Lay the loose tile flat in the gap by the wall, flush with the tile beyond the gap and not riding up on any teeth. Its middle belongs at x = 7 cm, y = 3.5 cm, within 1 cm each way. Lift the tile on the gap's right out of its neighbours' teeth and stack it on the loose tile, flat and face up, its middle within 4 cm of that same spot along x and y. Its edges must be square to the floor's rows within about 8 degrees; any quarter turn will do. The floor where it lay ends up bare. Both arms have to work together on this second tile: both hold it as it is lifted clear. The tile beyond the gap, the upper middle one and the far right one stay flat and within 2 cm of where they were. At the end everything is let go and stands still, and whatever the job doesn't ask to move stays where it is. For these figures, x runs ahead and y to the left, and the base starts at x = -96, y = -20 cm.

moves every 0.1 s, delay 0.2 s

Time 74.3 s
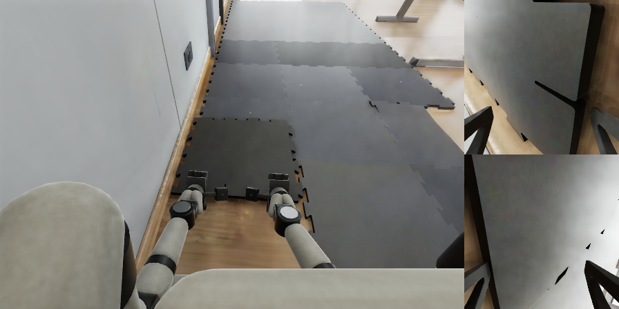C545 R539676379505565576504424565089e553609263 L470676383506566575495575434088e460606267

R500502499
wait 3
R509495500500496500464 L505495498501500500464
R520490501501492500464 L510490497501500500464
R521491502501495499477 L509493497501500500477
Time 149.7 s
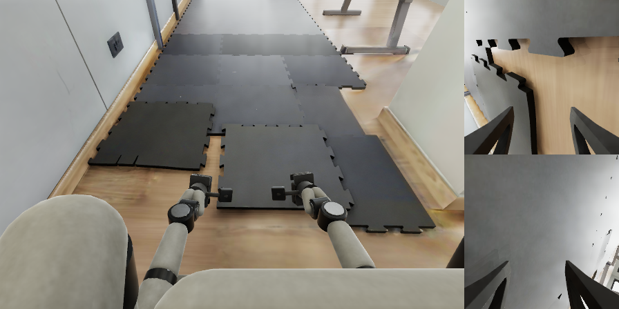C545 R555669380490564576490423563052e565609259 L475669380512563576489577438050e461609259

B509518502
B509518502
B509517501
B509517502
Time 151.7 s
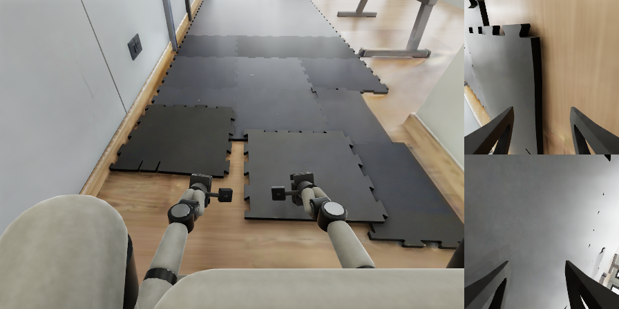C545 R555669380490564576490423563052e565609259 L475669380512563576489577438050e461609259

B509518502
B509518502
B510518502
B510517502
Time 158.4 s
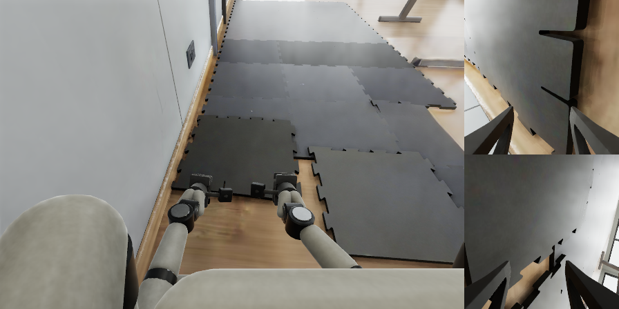C545 R539662375504555584505416555052e569607260 L475669380512563576489577438050e461609259

R499500484501505498500e506497501
R501500491501503498500e504498501
R502499497e503499501
R502498501
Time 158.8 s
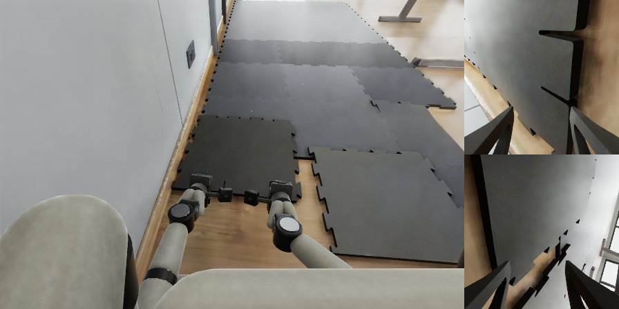C545 R538663369510554583507416554052e571606261 L475669380512563576489577438050e461609259

R502499501
hold
hold
hold
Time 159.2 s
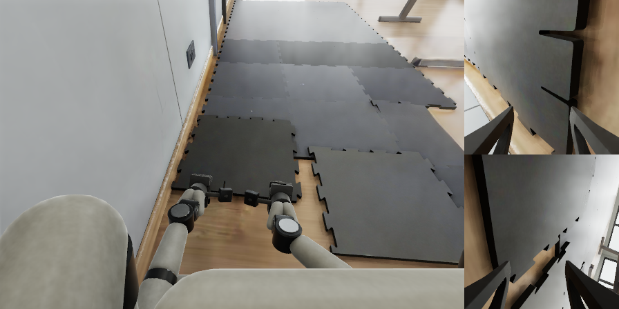C545 R538663369510554584507416553052e572606261 L475669380512563576489577438050e461609259

hold
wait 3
R494500502500501500523 L495507500
R489499505500501500523 L489513500501499499500
R491500504500500500514 L485517500502498499500
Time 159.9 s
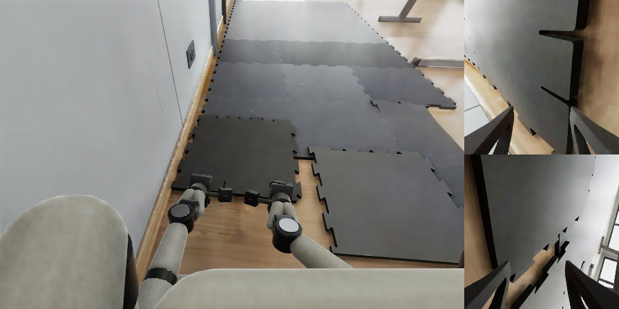C545 R538663369511554583507416554066e571606261 L474671379513564576489577437050e461609260

R494497504 L485515502503498499500
R500499502 L488512504503499499500
L487512504503499499500
L491509505504499499500
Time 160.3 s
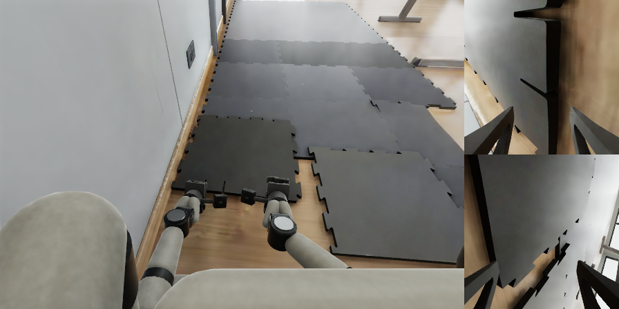C545 R536662370511554583508416554074e570606262 L468678379511562577490578438050e461608263

L498506506506499499500
L503504507506500499500
L502505507506500499500
L500501509505500499500
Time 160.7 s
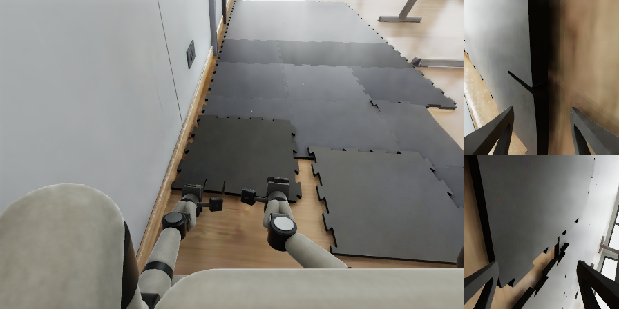C545 R536662370511554584507416553074e570606262 L467682380511557581492582443050e461606269

L501499511
L502498512
L503499511501500500500
L503499511502500500500
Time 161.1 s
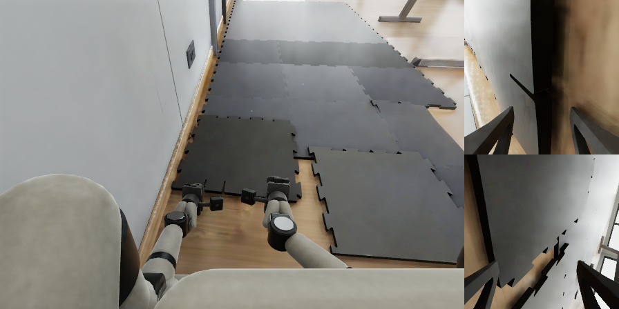C545 R536662370511554584507416553074e570606262 L467682384512555583493584446050e463603276

L503499511
L503499511502501500500
L500500500500500500500 B500500500
R500500500 L500500500
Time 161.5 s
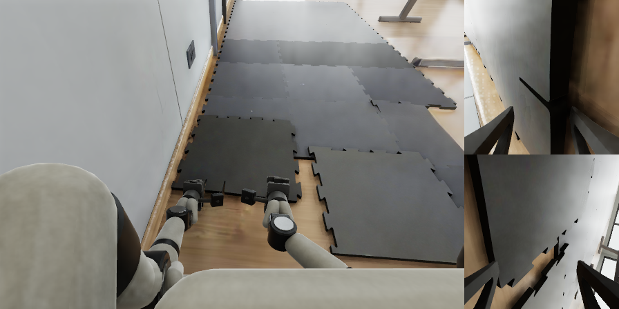C545 R536662371511554584507416553074e570606262 L467681387512553584493585448050e463601280

L500502497
L498505497
hold
hold
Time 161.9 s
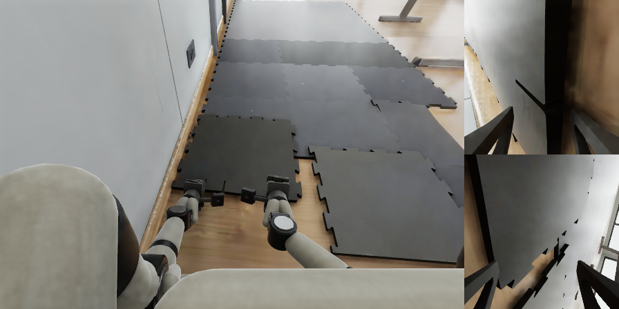C545 R536661371511554584507416553074e570606262 L468681386511554583492584446051e462601279

hold
hold
hold
hold
R499501500 L500500503502500500500
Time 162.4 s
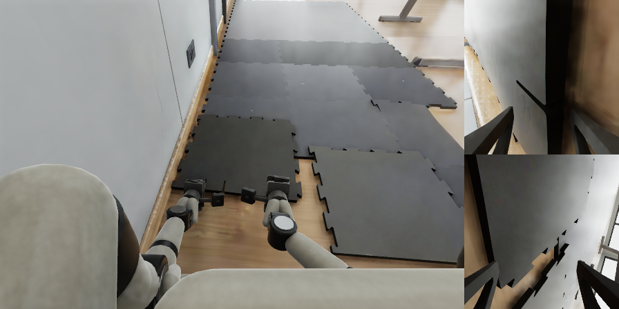C545 R536661371511554584507416553074e570606262 L468681386512554584493584447051e463600280

R498502500 L501501505
R498503500 L502500507
R498503500 L504499509501500500500
R499502500 L504497508e514492517
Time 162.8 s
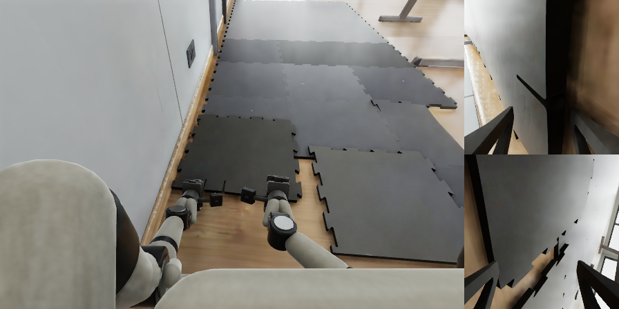C545 R535661371511554584507416553074e570605262 L466681388511553584492585448051e464598284

R500502500 L507496508502501499500
L508495507
L505497505501500499500
L504492505503500499500
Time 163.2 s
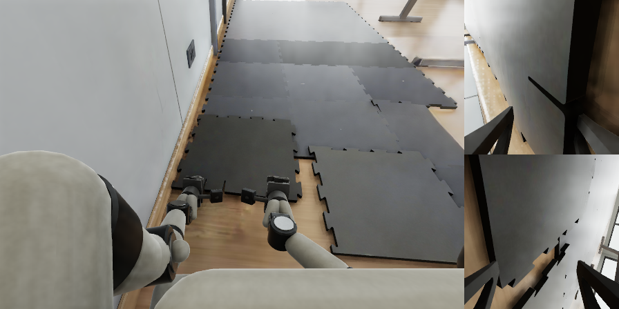C545 R536662370511554583507416554074e570606262 L467680390511551585493586450051e466596288

L504487505504501499500
L504483505505501499500
L503479506505501499500e510517476
L502476509506500500500e510510486
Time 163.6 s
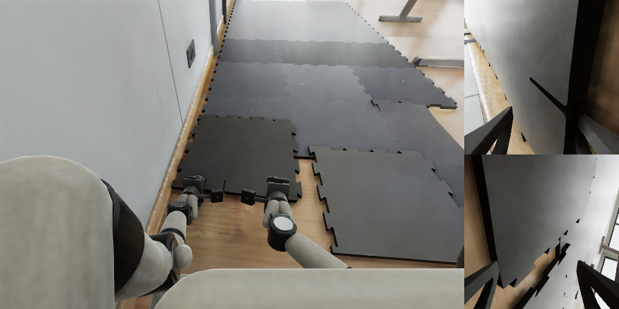C545 R536662370511554583507416554074e570606262 L467679389511550586494587451053e468599284

L505472512507500499500
L503467514509500499500
L502461515510500499500
L502457516510500499500
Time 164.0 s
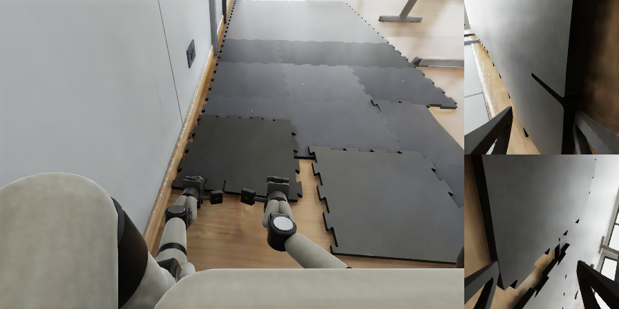C545 R536662370511554583507416554074e570606262 L467676388511548587494588453053e470604276

L502457516510500499500
L503464516509500499500
L504466516509501499500
L504465515509501499500
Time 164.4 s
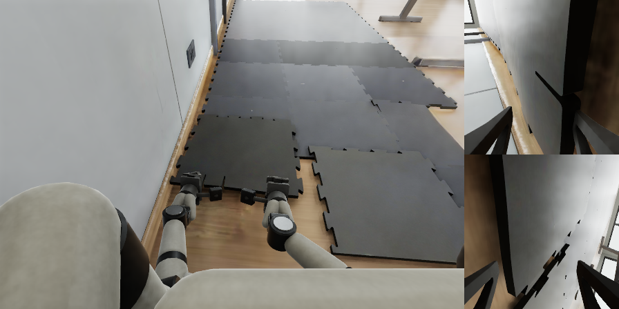C545 R535662370511554583507416554074e570606262 L466670388511543589494590457053e471607271

L504464515509501499500
L504465516509500499500
L504469516508500499500
L504469516508501499500
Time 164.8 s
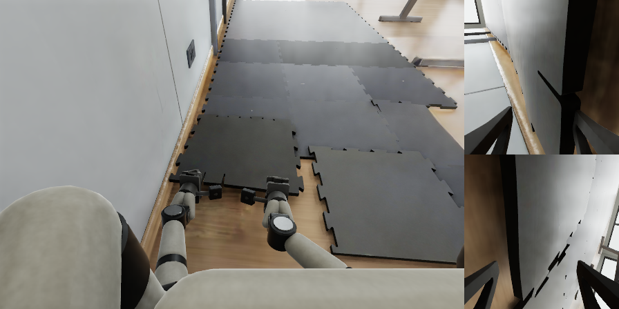C545 R536662370511554583507416554074e570606262 L466667388511540591494591460053e471608269

L505467516509501499500
L504465516509501499500
L504464516510500498500
L504467516509500498500
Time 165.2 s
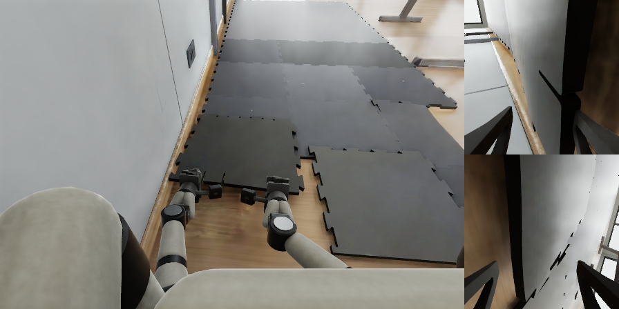C545 R536662370511554583507416554074e570606262 L466666388511539591494592461053e471608268

L505469516508501499500
L505470516508501499500
L505470516508501499500
L505470516508501499500
L505470516508501499500
L505473515507501499500
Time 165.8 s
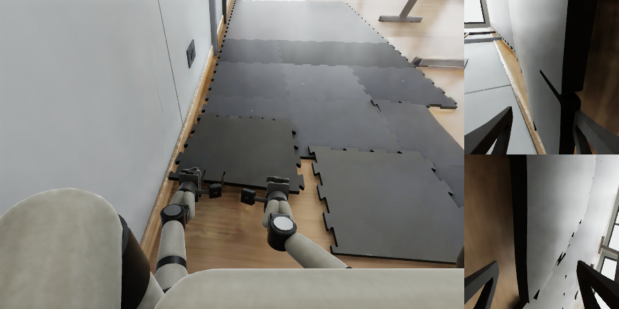C545 R536662370511554583507416554074e570606262 L466663389511537592495593463053e471608268

L505480512505501499500
L507484509504501499500
L507485509504501499500
L507485509504501499500
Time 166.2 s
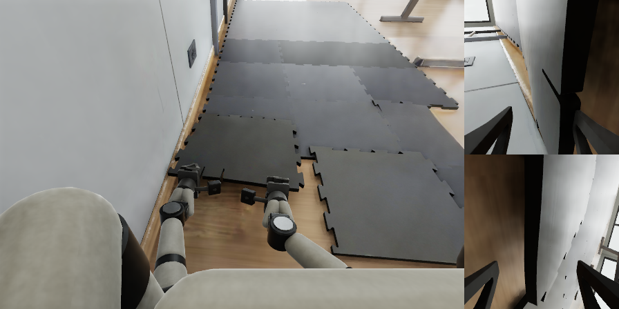C545 R536662370511554583507416554074e570606262 L465661390511535593495594465053e471608268

L507486508504501499500
L507488507503501499500
L507489506503501499500
L508489506
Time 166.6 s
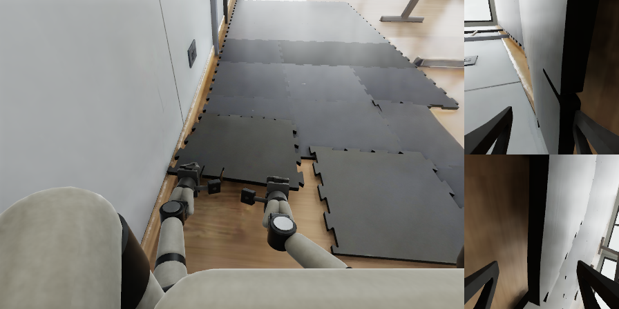C545 R536662370511554583507416554074e569606263 L465660391511534593495594467053e471608269

L508489506
L507490506
L507490506
L507490506
L507490506
L507490506
L508490506
L507490506
R498503504 L508490506
R496508509500502500500 L507490506
R498506512502502500500 L507490506
R498499515505501500500 L507490506
R501497515507501499500 L507490506
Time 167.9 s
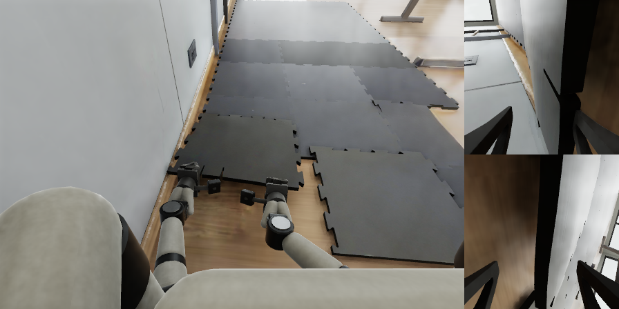C545 R535666372513554583507416553074e566606264 L465660391510534594495594467053e471608269

R502499514506501499500 L507490506
R501500517507500499500 L508490506
R502500522508499499500 L508490506
R502499523507500499500 L508490506
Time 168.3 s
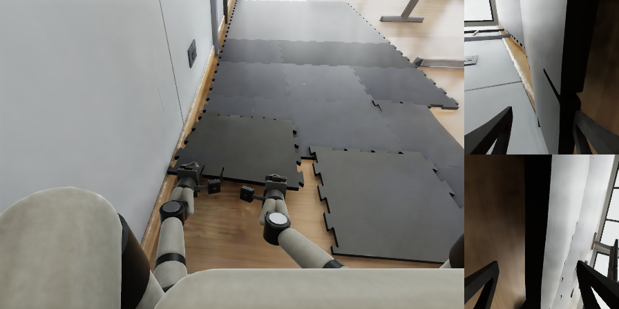C545 R536666378514546588507411545074e561605269 L465660391510534594495594467053e471608269

R500498521506500499500 L507490506
R497497518505499500500 L507490506
R498497511503499500500 L508490506
R499496508503500499500e488499504 L508490506
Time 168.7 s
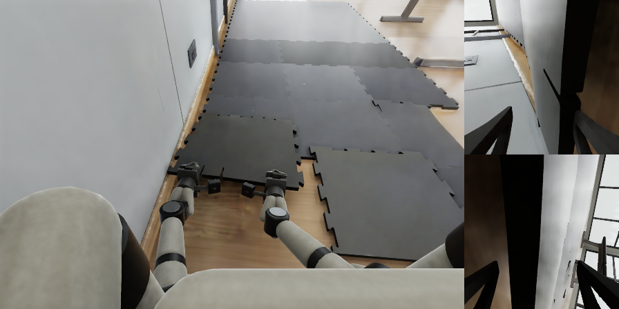C545 R537667386514538591506408538074e555603275 L465660391510534594495594467053e471608269

R500498508503500499500e486498504 L507490506
R499501507 L507490506
R496502506502499500500 L508490506
R500498509503500499500 L507490506
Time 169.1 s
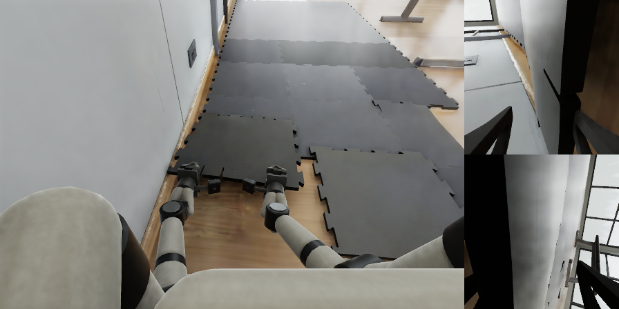C545 R538668388514536592505407535074e550601280 L465660391510534594495594467053e471608269

R500495511504500499500 L507490506
R497494508e489494508 L508490506
R496495505e494501498 L507490506
R497498501 L507490506
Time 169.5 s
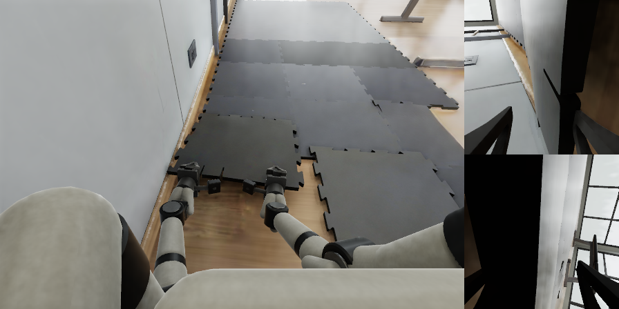C545 R539667392515531594504405531074e547599284 L465660391510534594495594467053e471608269

R498503498 L508490506
R499503497 L508490506
L507490506
L507490506
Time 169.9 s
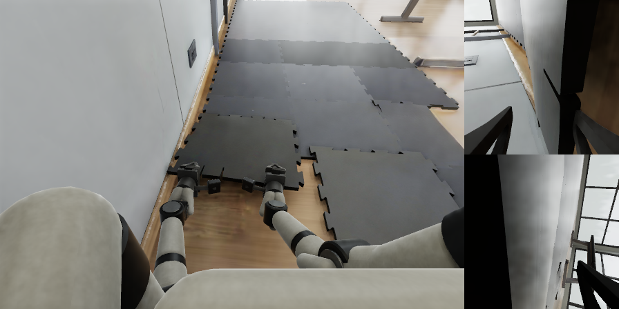C545 R538667391515531594504405531074e546599284 L465660391510534594495594467053e471608269

L507490506
R498499500 L507490506
L507490506
L507490506
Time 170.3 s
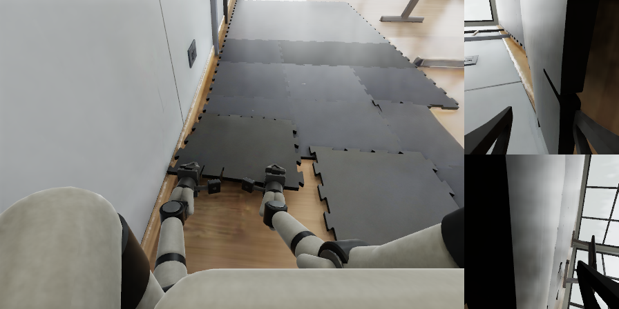C545 R538667391515532594505405531074e546599284 L465660391510534594495594467053e471608269

L507490506
L508490506
R500499500500500500460 L507490506502501499507
R500499501500500500460 L507490506502501499507
R500499501500500500460 L507490506
R502499500500500500460 L507492505
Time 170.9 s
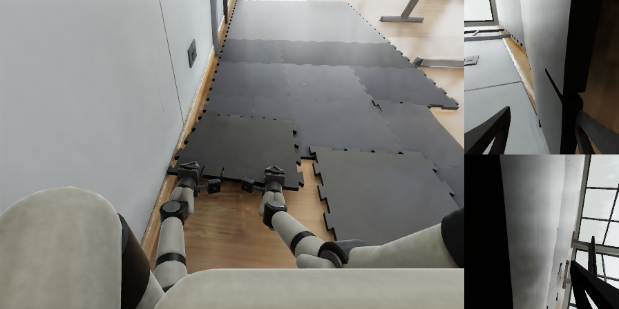C545 R537667391514532594504405532034e546599283 L465659391511533594495594467061e471608269

R503499501500501500475 L507492505
R500501500499500501477 L507494504
R500503498498500501479 L505497502
R501503499498500500479 L505498502
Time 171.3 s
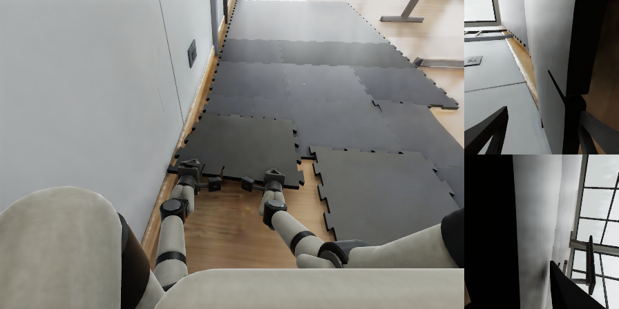C545 R538666392515530594504405530022e546599283 L466658392511532594495595468061e471608269

R498503499498500500479 L505499501
R499504498 L505499501
R501504498 L505499501
R501504498 L505499501
